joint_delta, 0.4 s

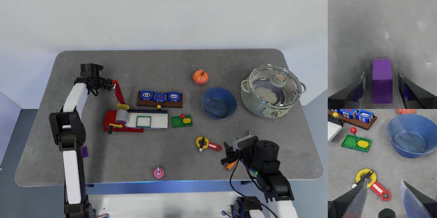R joints 1 35 36 -40 -14 -13, 237 -258 180, 72 25 -64, 34 -94 1, 40. L joints 2 143 123 -31 11 15, 631 293 31, 58 -17 -80, -27 -96 0, 41. Camera -2 3 914, 47 -1 -88, -3 -100 0

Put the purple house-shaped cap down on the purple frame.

R500500500500500500501 L499503502502498499459
